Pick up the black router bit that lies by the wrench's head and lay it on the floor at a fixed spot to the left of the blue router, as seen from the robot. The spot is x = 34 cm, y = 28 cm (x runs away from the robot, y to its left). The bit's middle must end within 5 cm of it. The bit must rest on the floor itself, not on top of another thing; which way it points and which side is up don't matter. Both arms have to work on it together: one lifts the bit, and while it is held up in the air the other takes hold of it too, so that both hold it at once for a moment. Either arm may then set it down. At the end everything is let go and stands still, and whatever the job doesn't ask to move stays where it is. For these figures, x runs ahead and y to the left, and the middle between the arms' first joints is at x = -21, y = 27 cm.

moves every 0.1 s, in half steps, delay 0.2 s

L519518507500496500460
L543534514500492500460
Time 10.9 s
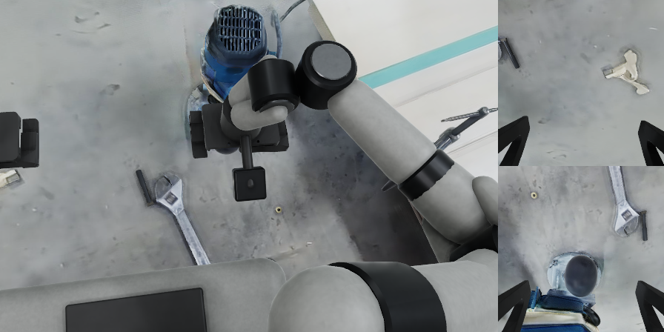C570 R517678316500600498401500488089e580617263 L433675308499600502401499489089e385618239

L577562516498490498462e536546531
L594578518497488496482e548552538
L597578527499488496500
L596570536502488496500
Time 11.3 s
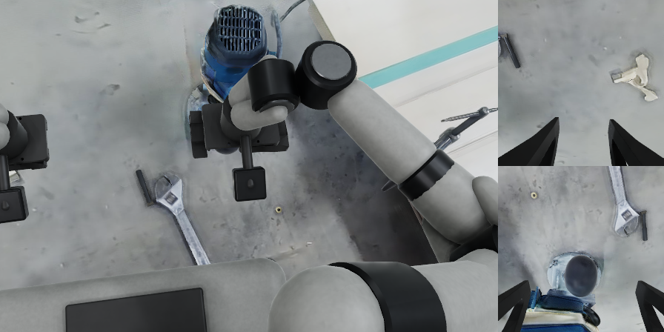C570 R517678316500600498401500488089e580617263 L441685310497600501402497482038e390624242

L598584525501488494500e566552537
L599596513497488494500e566542535
L584590521499488496500
L580582534502486496500
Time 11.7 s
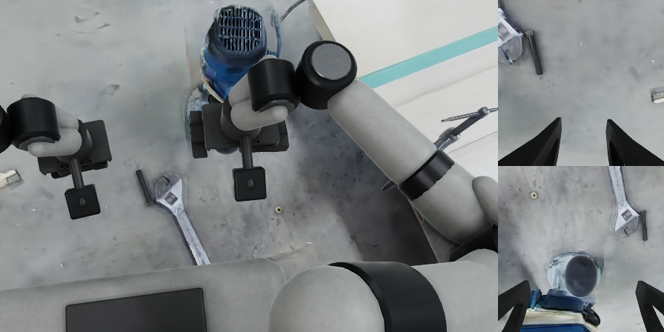C570 R517678316500600498401500488089e580617263 L458703315498600500404498473036e402636249

L574582518501488496500
L564580504497488496500
L546558504499490494500e545518512
L535540507501492496500e533510510
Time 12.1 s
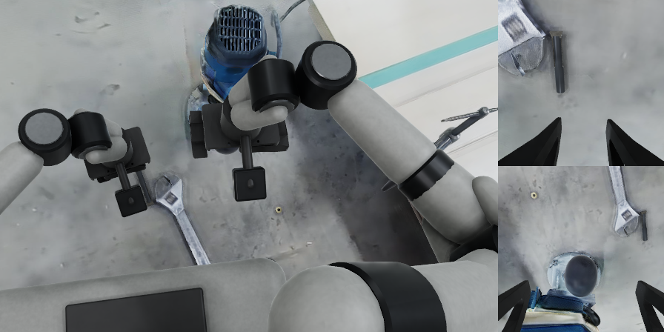C570 R517678316500600498401500488089e580617263 L469720320497600500407497464036e415644254

L522522505
L517508506
L514502504
L510502501
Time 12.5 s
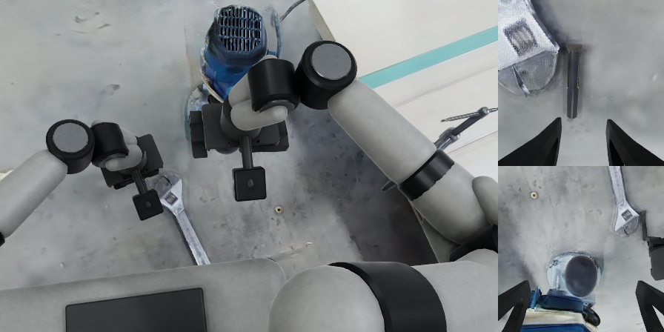C570 R517678316500600498401500488089e580617263 L473729320498600500408498460036e421646256

L508500501
L510498501
L510498501
L510498499
L508500499
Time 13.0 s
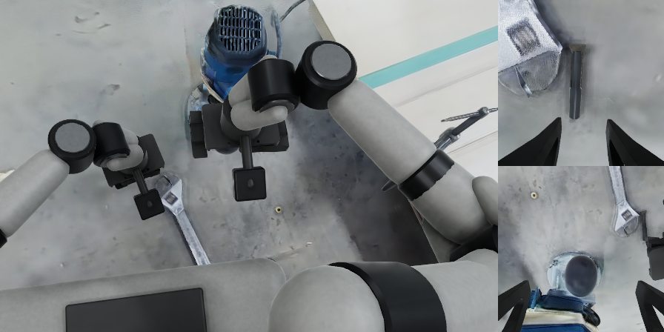C570 R517678316500600498401500488089e580617263 L474729320498600500408498460036e422647256

hold
hold
hold
hold
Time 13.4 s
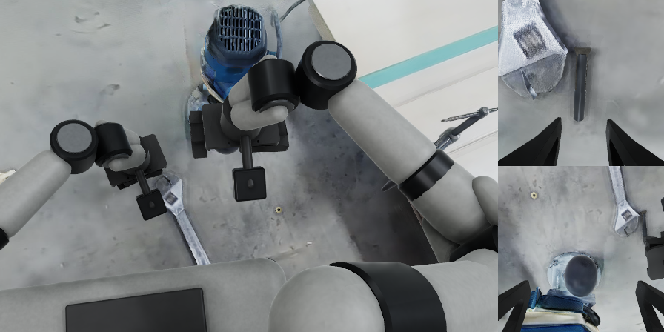C570 R517678316500600498401500488089e580617263 L475729320499600500408499460036e422647256

hold
L500510500
L500520498
L501530496498502500500
L501532494
L502528498
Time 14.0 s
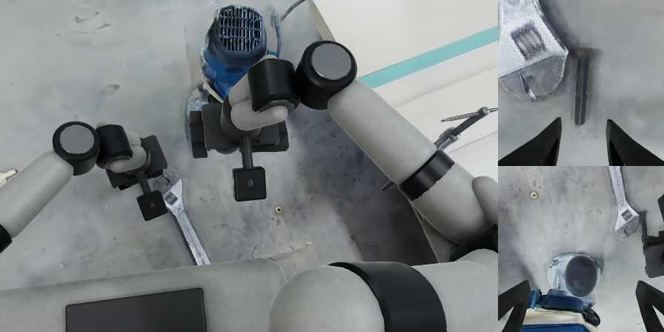C570 R517678316500600498401500488089e580617263 L475731320499600500409499460036e423647256

L502522500
L502516500
L502510498
L500506498
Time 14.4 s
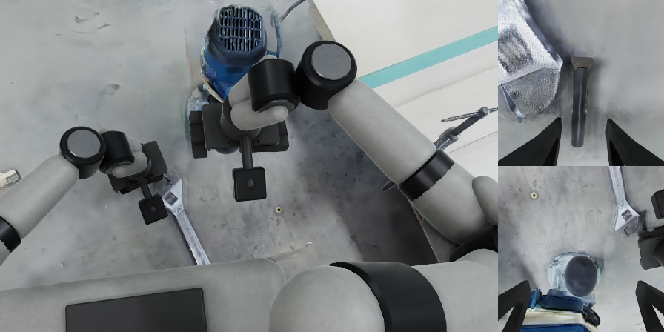C570 R517678316500600498401500488089e580617263 L475737320499600500408499460036e426648257

L500504500
hold
hold
L498500500500502500464
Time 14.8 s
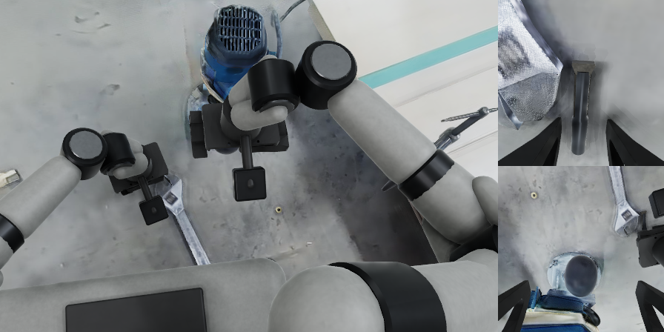C570 R517678316500600498401500488089e580617263 L475738320499600500408499460036e427648257

L498500498500502500464
L498500500500502500479
L498500500500500500491
L498500500500500500491
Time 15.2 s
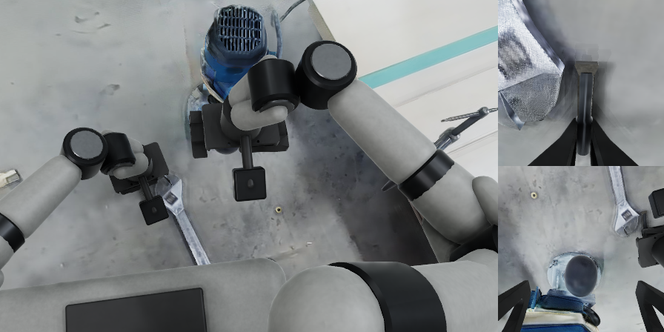C570 R517678316500600498401500488089e580617263 L476738320499600500408499461010e427648257

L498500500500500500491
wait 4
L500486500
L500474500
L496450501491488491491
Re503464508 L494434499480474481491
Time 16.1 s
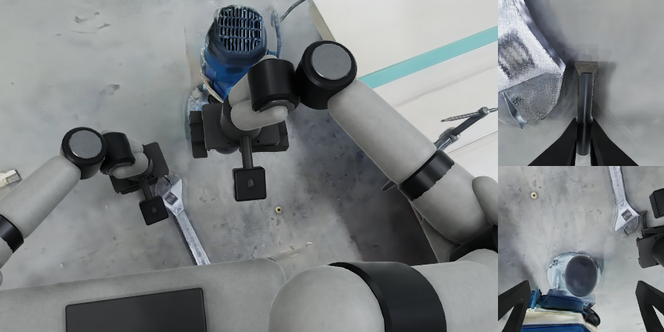C570 R517678316500600498401500488089e580616263 L476737320500600500408500461010e426648257

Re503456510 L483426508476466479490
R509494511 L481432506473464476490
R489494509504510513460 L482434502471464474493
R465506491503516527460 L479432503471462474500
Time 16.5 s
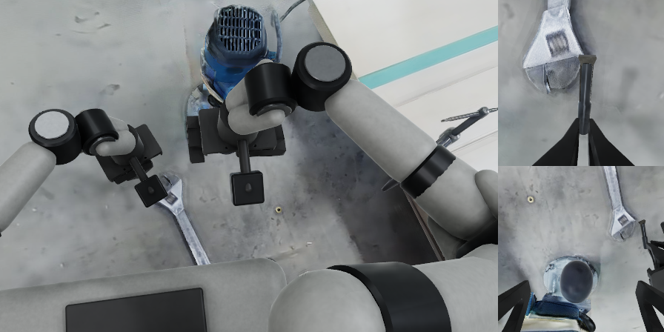C570 R516678316499600497401499487089e581613264 L476723320516598487417507445004e421647255

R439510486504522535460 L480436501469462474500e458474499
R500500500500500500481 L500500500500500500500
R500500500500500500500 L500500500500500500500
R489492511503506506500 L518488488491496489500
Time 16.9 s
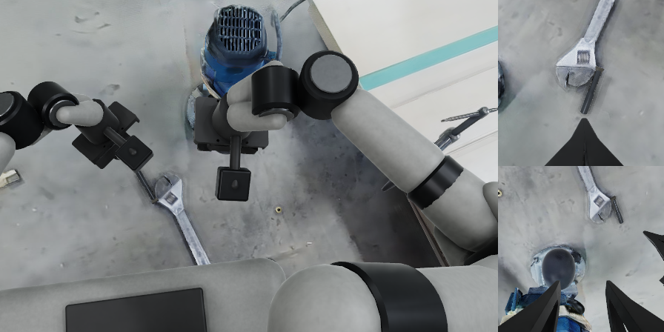C570 R510677317486599502401486497036e583614261 L473711322537590478434509426000e415645254

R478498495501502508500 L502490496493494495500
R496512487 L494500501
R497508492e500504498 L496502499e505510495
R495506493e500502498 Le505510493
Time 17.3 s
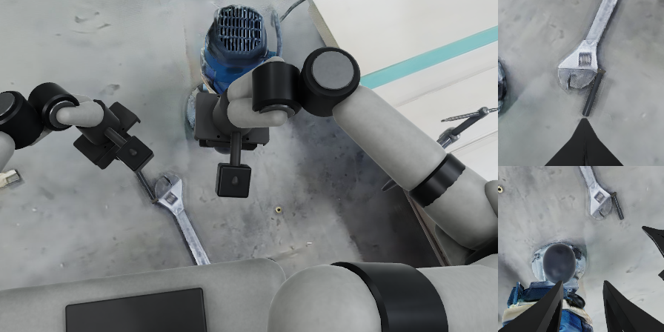C570 R510675319485599504401485499034e583614261 L475710321541588477435510425000e415644255

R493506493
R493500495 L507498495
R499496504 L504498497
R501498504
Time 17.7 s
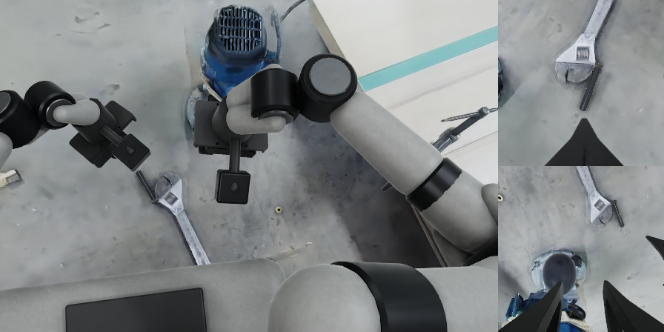C570 R510677316485599502401485499034e583615261 L474711322540589477435509424000e415645254

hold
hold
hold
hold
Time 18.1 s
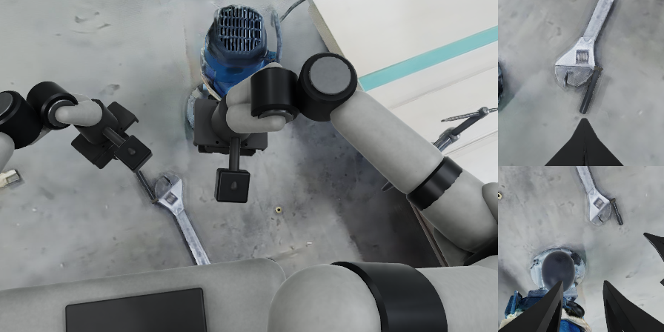C570 R510677317485599502401485499034e583614261 L474711321540589476435509425000e416645254

hold
L501520508507512511537
L502540516514522520537
L509556509519532525529
L512558504521534527509e528480534
L511564495517530522500e529484528
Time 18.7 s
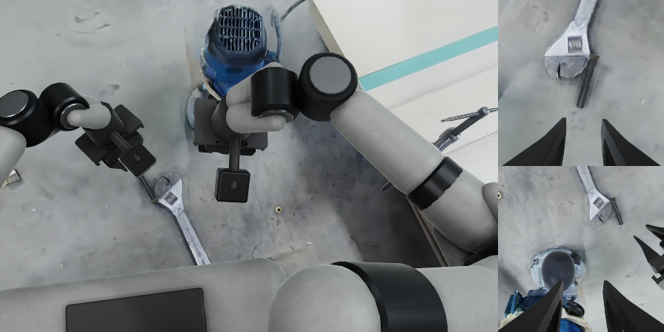C570 R510677317485599502401485499034e583614261 L473717322527594478427505432032e419645257

L504562499514524518500
L502556500509512509500
L509552493502506502500
L511538493
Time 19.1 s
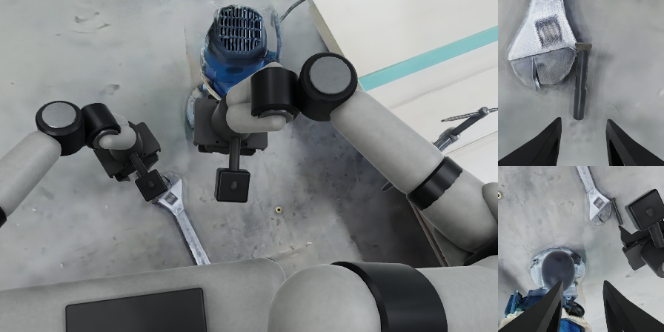C570 R510677317485599502401485499034e583614261 L474730322508599485416499446036e425643261

L509528491
L504512499
L502506500
L500504500
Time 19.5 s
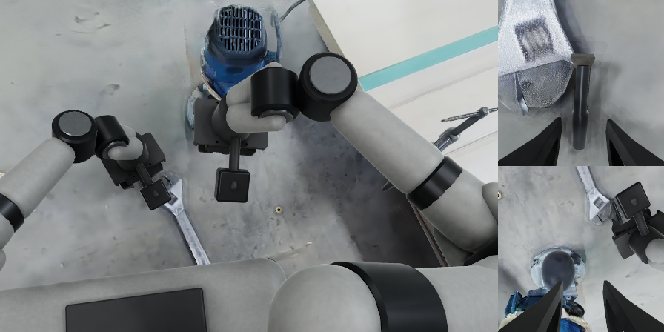C570 R510677317485599502401485499034e583614261 L476737320507599485415498448036e430644263

L498504498
L500502498500500498464
L500502498500500498464
L498504498500500498478
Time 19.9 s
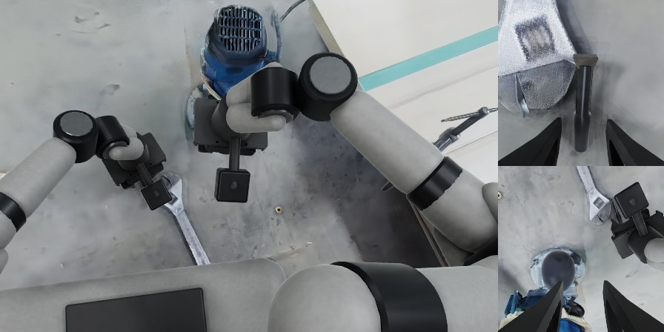C570 R510677317485599502401485499034e583614261 L476738320507599485415498448029e430644263

L498502500500500498491
L498500500500500498491
L498500500500500500491
hold
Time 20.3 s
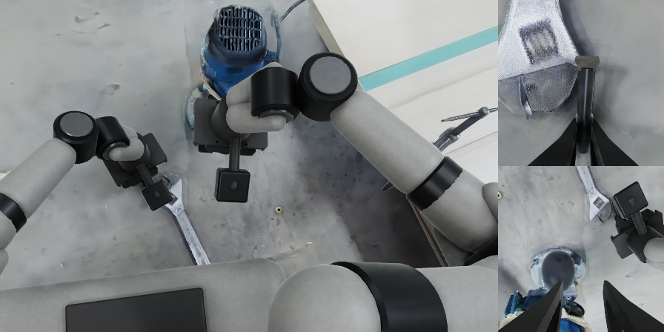C570 R510677317485599502401485499034e583614261 L477738320508599486415500448010e430644263

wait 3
L498484500
L498468500
L494440501491488491490
L492420503484474482490
L478412511478464479490
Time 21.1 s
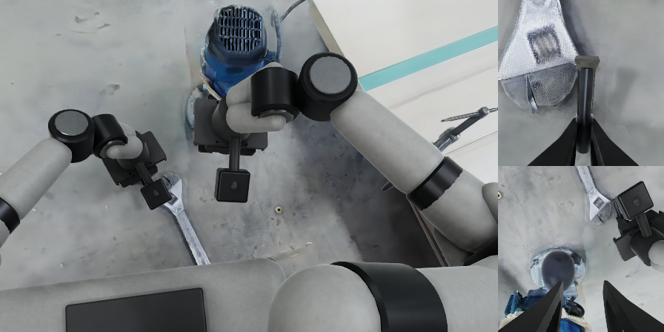C570 R510677317485599502401485499034e583614261 L477733320511598484415501447011e427644261

L471416508475462477490
R480500497502508514500 L469418506473462474490
R461500493505516527500 L469420506475460475490
R435510486504522535500 L471436502473460474490e449472487
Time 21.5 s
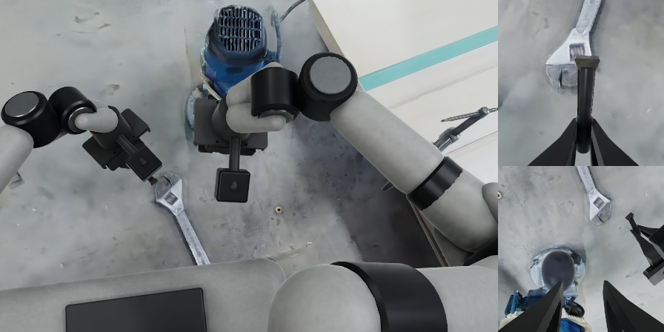C570 R509676318483598504401483499034e583615261 L475715321534591475431506428011e418643258

R420522480501524536500 L476450499473462474490e455470490
R411530487501524540500 L475468505478468481490
R408534496503524543500e479572475 L481476508484474484490
R423536502505524543500e478568471 L495486505491486489490
